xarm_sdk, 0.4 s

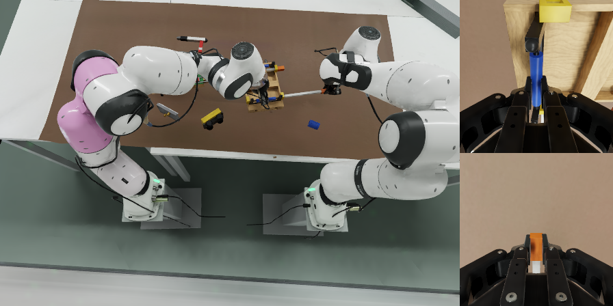R 430 -385 55, 2 2 -100, -98 -21 -2, 16. L 361 -117 76, 7 -34 -94, 98 19 0, 13. Camera -195 18 1042, 30 1 -95, 5 -100 1
right.set_servo_cartesian([429.9, -384.9, 55.4, -178.7, 0.7, -78.1])
right.set_gripper_position(158)
left.set_servo_cartesian([361.0, -117.1, 75.5, 180.0, 20.2, 100.9])
left.set_gripper_position(126)

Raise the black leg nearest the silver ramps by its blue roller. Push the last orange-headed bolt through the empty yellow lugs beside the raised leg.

right.set_servo_cartesian([426.3, -370.0, 56.0, -178.9, 0.4, -78.3])
right.set_gripper_position(0)
left.set_servo_cartesian([361.2, -117.2, 75.5, 180.0, 20.2, 100.9])
left.set_gripper_position(0)
